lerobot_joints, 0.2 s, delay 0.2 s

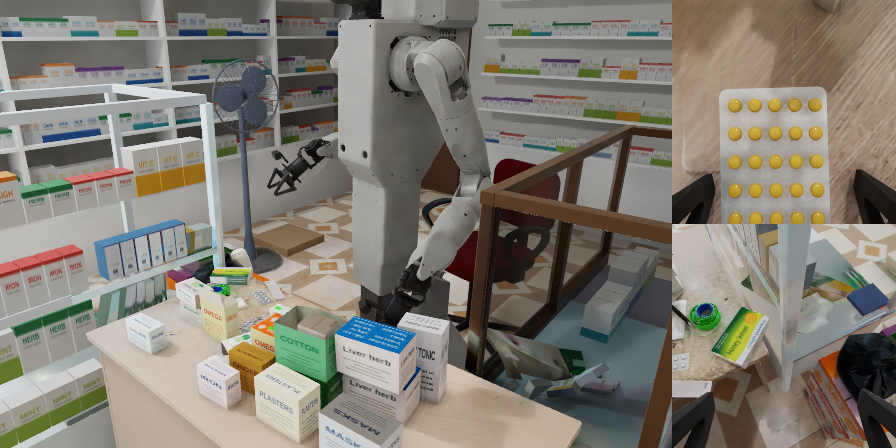R joints 55 -1 -11 140 -14 -32 -7, 266 -316 287, 78 -16 -61, -21 -98 0, 89. L joints -28 3 21 -97 -39 23 55, 297 361 14, 36 -23 -90, -51 -86 1, 83. Torso joints -145. Base. Head 0 66. Camera 1074 1321 813, -52 -78 -34, -83 55 0
{"right_j1.pos": 55.3, "right_j2.pos": -1.4, "right_j3.pos": -11.0, "right_j4.pos": 139.7, "right_j5.pos": -14.0, "right_j6.pos": -32.3, "right_j7.pos": -6.8, "right_grip.pos": 99, "left_j1.pos": -27.7, "left_j2.pos": 3.0, "left_j3.pos": 21.3, "left_j4.pos": -96.8, "left_j5.pos": -38.5, "left_j6.pos": 23.0, "left_j7.pos": 55.5, "left_grip.pos": 93, "t1.pos": -145.2, "forward.pos": 0.0, "left.pos": 0.0, "turn_left.pos": 0.0, "pan.pos": 0.0, "tilt.pos": 66.2}

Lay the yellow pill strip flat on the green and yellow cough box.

{"right_j1.pos": 55.3, "right_j2.pos": -1.4, "right_j3.pos": -11.0, "right_j4.pos": 139.7, "right_j5.pos": -14.0, "right_j6.pos": -32.3, "right_j7.pos": -6.8, "right_grip.pos": 99, "left_j1.pos": -27.4, "left_j2.pos": 3.0, "left_j3.pos": 21.3, "left_j4.pos": -96.0, "left_j5.pos": -38.5, "left_j6.pos": 22.8, "left_j7.pos": 55.0, "left_grip.pos": 86, "t1.pos": -144.9, "forward.pos": 0.0, "left.pos": 0.0, "turn_left.pos": 0.1, "pan.pos": 0.0, "tilt.pos": 66.2}
